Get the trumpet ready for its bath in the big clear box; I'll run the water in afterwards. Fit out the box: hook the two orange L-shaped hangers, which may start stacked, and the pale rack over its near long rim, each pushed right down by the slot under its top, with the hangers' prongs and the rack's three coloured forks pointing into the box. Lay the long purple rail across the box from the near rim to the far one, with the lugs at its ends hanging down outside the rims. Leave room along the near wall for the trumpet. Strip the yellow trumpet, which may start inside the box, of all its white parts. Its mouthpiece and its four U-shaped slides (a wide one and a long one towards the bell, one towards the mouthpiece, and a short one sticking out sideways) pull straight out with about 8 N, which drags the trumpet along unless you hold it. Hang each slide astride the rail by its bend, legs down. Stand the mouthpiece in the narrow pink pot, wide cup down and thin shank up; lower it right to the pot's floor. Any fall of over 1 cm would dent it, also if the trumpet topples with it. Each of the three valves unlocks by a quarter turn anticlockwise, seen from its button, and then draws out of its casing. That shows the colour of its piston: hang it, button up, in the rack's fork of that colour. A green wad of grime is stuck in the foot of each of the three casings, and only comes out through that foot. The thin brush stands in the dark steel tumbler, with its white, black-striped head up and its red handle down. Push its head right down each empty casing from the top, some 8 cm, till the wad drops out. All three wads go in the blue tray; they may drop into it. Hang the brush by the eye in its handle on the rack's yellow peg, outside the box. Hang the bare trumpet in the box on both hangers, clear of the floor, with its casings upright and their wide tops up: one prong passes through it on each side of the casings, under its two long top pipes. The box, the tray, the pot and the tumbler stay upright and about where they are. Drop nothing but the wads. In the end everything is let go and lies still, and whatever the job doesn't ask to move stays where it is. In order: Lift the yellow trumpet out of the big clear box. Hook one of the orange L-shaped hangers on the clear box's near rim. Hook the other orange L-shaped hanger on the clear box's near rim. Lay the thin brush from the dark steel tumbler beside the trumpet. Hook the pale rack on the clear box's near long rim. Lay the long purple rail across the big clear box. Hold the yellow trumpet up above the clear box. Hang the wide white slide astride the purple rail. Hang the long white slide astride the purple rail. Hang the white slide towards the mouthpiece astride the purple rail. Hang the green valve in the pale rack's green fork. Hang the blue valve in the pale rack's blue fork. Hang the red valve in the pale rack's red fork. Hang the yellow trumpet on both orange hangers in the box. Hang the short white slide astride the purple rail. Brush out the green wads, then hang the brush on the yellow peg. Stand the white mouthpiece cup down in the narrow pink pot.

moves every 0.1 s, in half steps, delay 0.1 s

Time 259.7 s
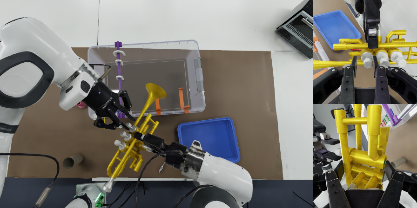C583 R486633237412533534517589458076e592584115 L482622247555563445450472418032e402594178

L499506487503496502500
L497508486
L494508487
L492508490
L493506496
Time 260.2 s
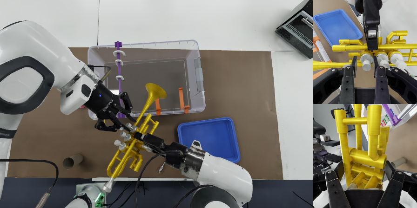C583 R486633237412533533517589458076e592584115 L483623246555565447451473417032e402593175

L494504498
R504498505
R504498505
R504498505
R504498505 L502496501
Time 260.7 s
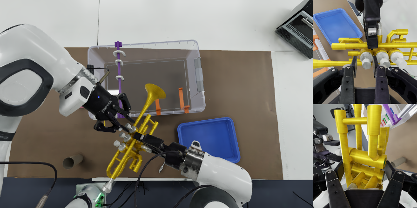C583 R485633236411533533517589459076e592584115 L482623246555565447452473416032e402592173

R504498505 L502496501
R504498505
R504500505
R504500505
R504500505
R504500505
R502500504
R502502504 L501498498500502500469
R502502504 L501500498500502500469
R502502504 L500500500499502502470
R497504498 L502502501500500500484
R495504497 L502502501499500502484
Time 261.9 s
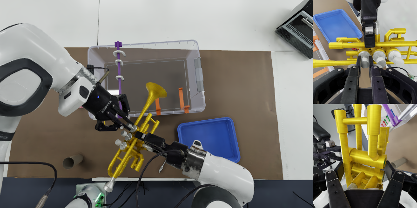C583 R486632237412532534517589459076e592584114 L482623246555565447452473417016e402592173

R495504497 L500502500499500502484
R495504497
R495504497
R495504497
R495504497
R495502497 L500502500477472525490
R495502497 L500502500454444546490
R495502497 L500500500434422565490
R495502497 L500500500427412572490
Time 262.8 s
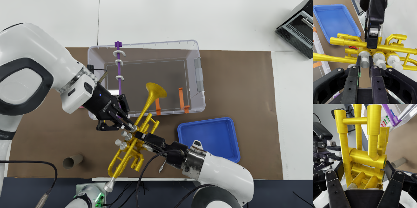C583 R486632237412532534517589458076e592584114 L482623246555564447469456416017e402592174

R497500498 L499500502423408574490
L501500503423406574490
L499498502423406574490
L499498502423404574490
R496498500 L499498502446432551490
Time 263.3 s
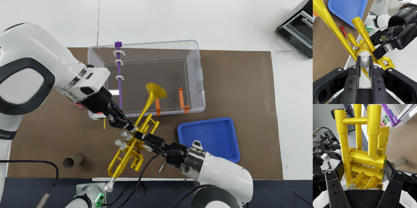C583 R486633237412533534517589458076e592584114 L482624246554565446543424451016e403592174

R496498500 L499496502470458528490
R496498500 L499496502488478511490
R496498500 L499496502494488506490
R496498500 L493490507496490502490
R497498501 L487482513499492502490
